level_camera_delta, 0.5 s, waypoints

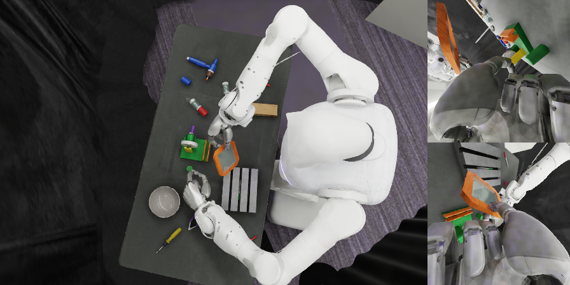R 35 1199 228, 26 74 -62, 69 -59 -42, 9, tips -45 -80 194, -45 -97 191, -28 -72 101, -7 -73 95, 13 -82 86. L -67 1318 145, 14 50 86, -99 -1 16, 0, tips -40 86 187, -42 91 186, -26 75 101, -7 77 96, 12 80 85. Camera 1402, 0 98 21, 100 0 0

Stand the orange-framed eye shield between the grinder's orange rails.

R455500515545461535491 L501501501500500500500t500500500i500500500
